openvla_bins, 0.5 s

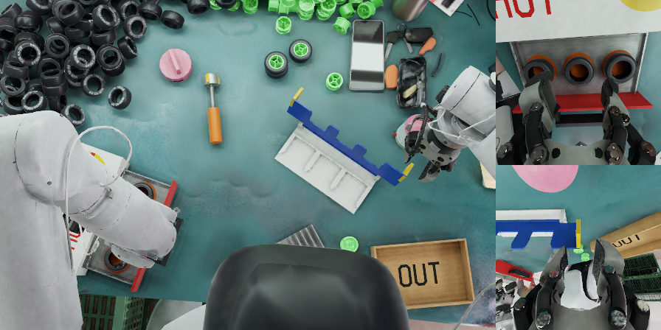R 325 -1 1189, -16 39 91, 81 57 -10, 34. L -239 119 1215, -31 5 95, 38 -91 17, 58. Camera 1299, 0 -17 -99

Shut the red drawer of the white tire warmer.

128 128 128 128 128 128 72 142 133 124 114 146 193 109
